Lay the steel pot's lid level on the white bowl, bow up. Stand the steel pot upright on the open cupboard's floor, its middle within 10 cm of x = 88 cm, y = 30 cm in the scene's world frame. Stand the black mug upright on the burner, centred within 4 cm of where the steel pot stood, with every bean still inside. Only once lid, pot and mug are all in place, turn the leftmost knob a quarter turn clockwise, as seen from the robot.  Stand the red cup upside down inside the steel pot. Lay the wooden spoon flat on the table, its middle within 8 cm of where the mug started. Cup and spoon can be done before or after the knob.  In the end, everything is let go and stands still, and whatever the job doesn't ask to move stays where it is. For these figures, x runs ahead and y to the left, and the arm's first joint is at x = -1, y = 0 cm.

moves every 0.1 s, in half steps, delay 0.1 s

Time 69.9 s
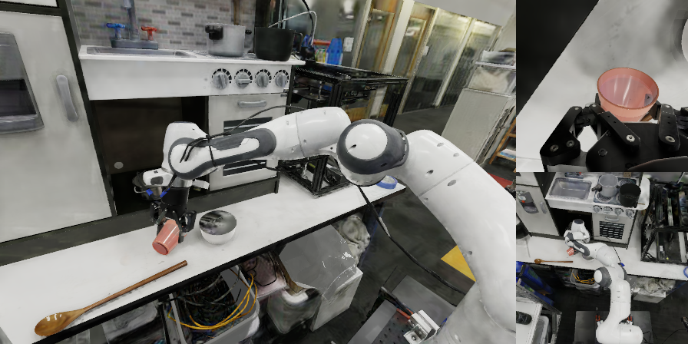C530 R443647389490596472595501469069e560558368

R505502506
R504502504
R504502504
R502500504502502499519
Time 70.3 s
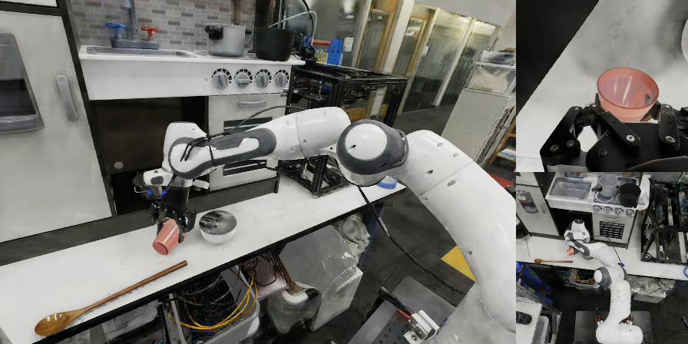C530 R443647389490595472595501469069e560558368

R500500500502502499519
R500500500502502499519
R497496499502502499512
R494492496508500498500
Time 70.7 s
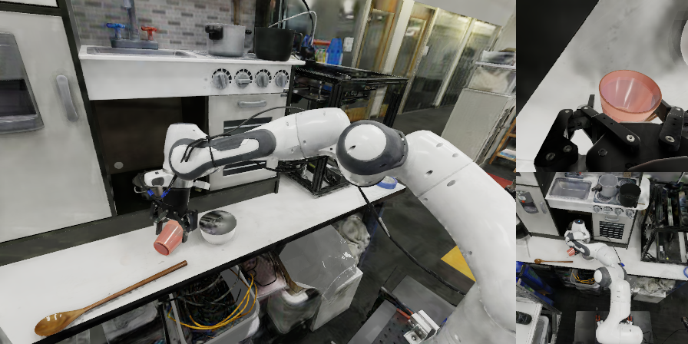C530 R444648390491595472595500469086e560559368

R493488495516500496500
R492488493538500490500
R493486495557502484500
R491480491575502480500
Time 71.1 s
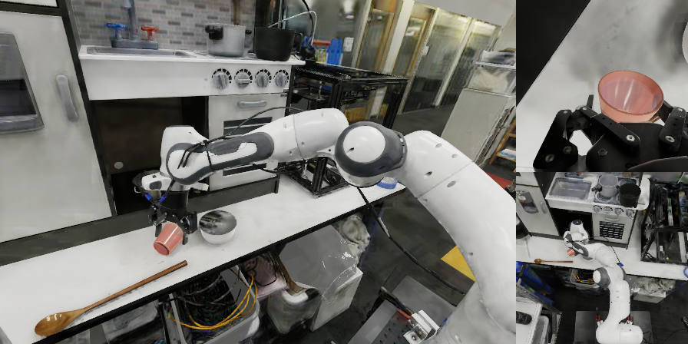C530 R444650389494597478595499470088e558558366

R493476486583502478500
R495472487588502478500
R500472491588504478500
R505474497588504478500
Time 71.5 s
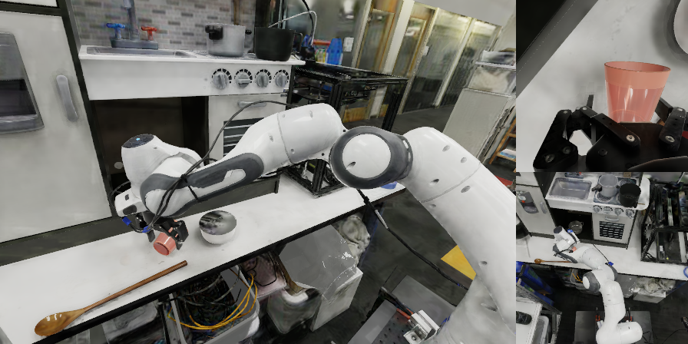C530 R442650387505599510596498471088e552554355

R505476502588504478500
R500476504579502483500
R493476504570502487500
R485482505553502493500
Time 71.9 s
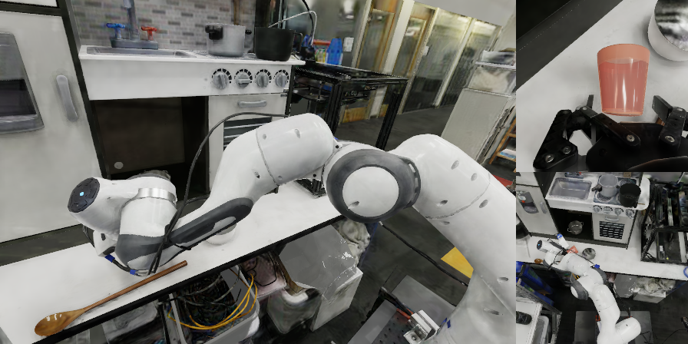C530 R444649384519584550596496471088e544554339

R483488511539502498500
R483492515524502503500
R486494516514504506500
R488492515508504507500
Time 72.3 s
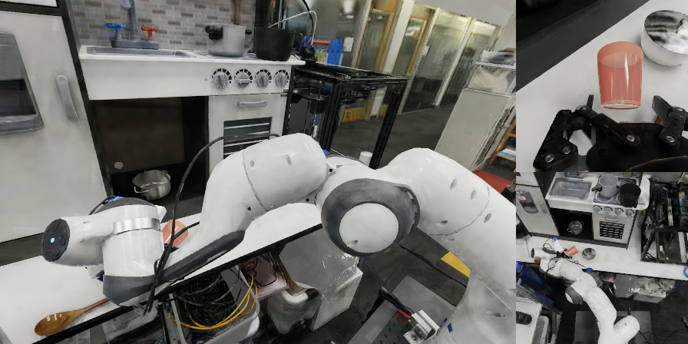C530 R443647383523570568596496471088e540560330

R488490513506504508500
R488492508505502509500
R488494504504502507500
R490498503504500507500
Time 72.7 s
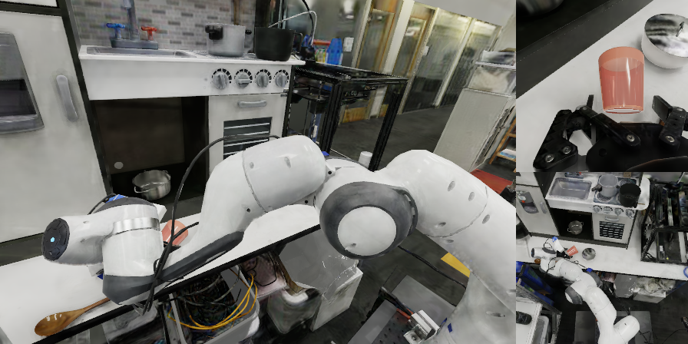C530 R443646385523569569595498470088e540561330

R491500500
R494502496
R496504496
R497504499
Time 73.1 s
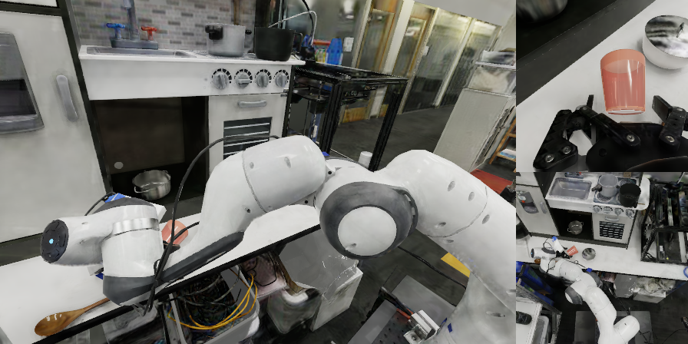C530 R442646385522568570595500469088e540561330

R498504501
R501504502
R503502501
hold
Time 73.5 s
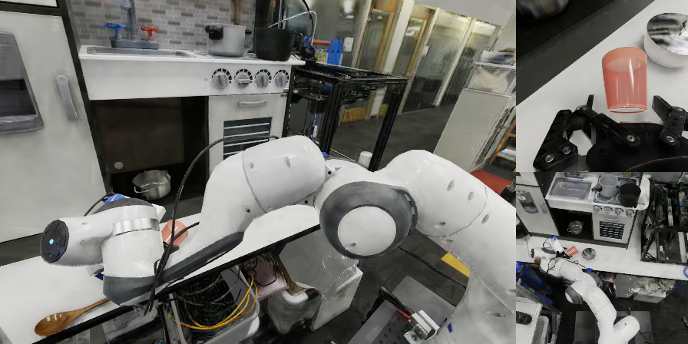C530 R441646385521568570595501470088e540561330

hold
hold
hold
hold
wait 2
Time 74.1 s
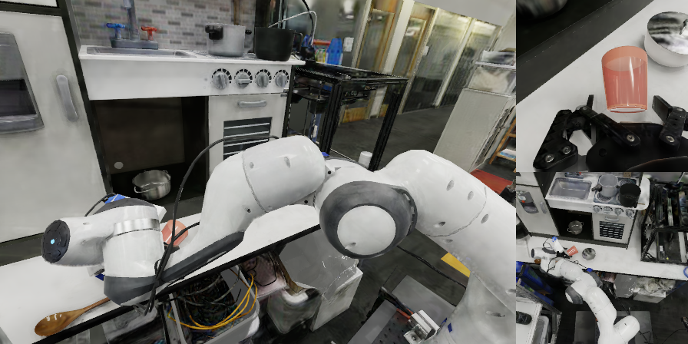C530 R442647385521568570595501470088e540561330

R503496501
R501496502
R501496502
R503496501
R502496499499500498460
R502498499499500498460
R502498499499500498460
R502500499499500498460
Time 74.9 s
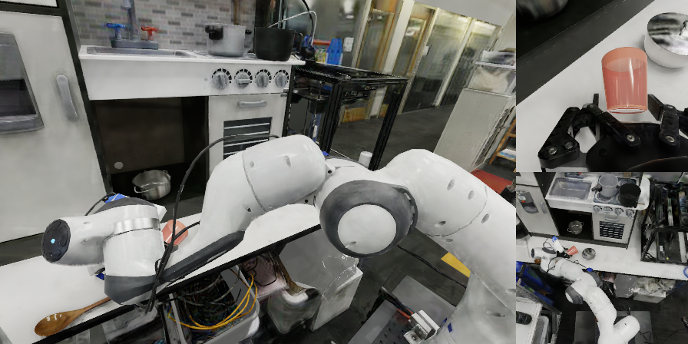C530 R442646385521568570595501470069e540560331

R502500499499500498460
R502500499499500498460
R502490499499504503460
R502480499499508507460
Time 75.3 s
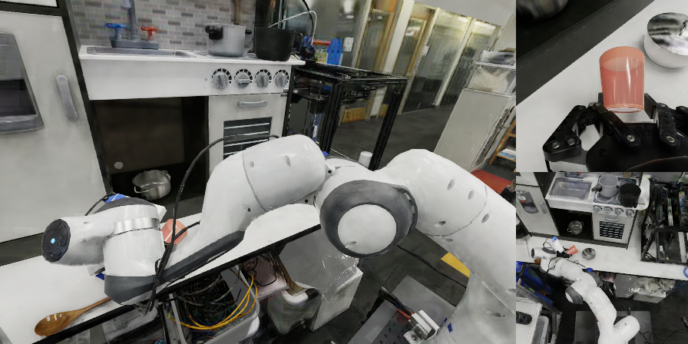C530 R442646385521568570595501470061e540560331

R502454499499516516490
R504434498498526528490
R506422504496536540490
R508418507496544549490
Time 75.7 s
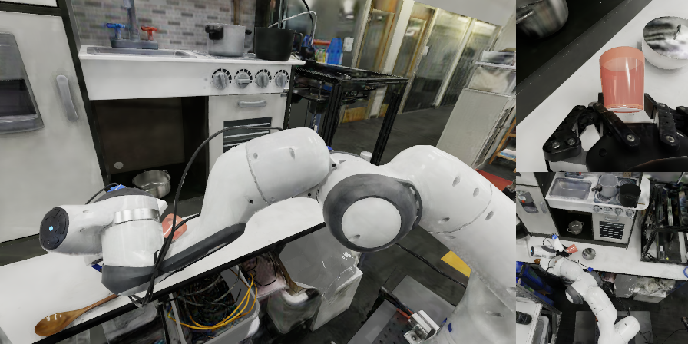C530 R441640386520570569593509464061e541557331

R511426517494552559490
R512438523495556565490
R514446527495560570490
R514450529494562572490
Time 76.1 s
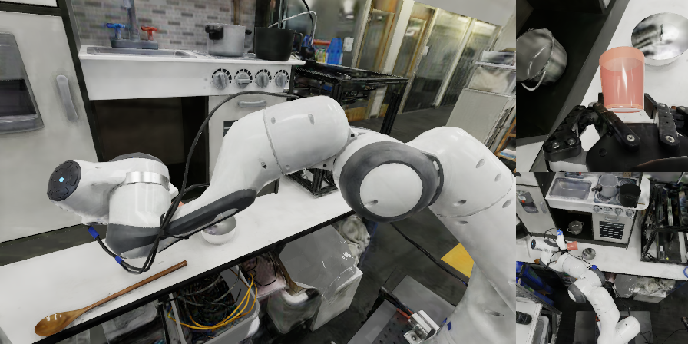C530 R441628389515576563575533442061e546546334

R514450529495564574490
R516448528495564574490
R516446528495564574490
R516446528495564574490
